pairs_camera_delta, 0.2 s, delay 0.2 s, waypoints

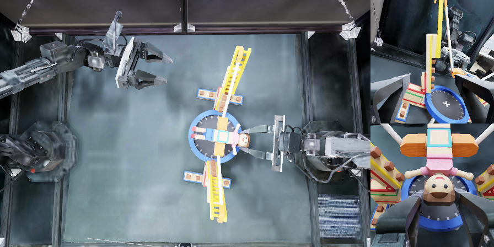R 166 48 693, -93 -6 36, 10 -99 9, 35. L -52 -139 638, 98 17 -2, -16 86 -49, 61. Camera 853, -1 -11 -99

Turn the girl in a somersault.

R: position x=+1 y=-4 z=-19 rotation rx=-2.1 ry=+13.1 rz=-0.4 grip=-3 | L: position x=+0 y=+0 z=+0 rotation rx=-0.6 ry=-0.2 rz=-0.3 grip=+1
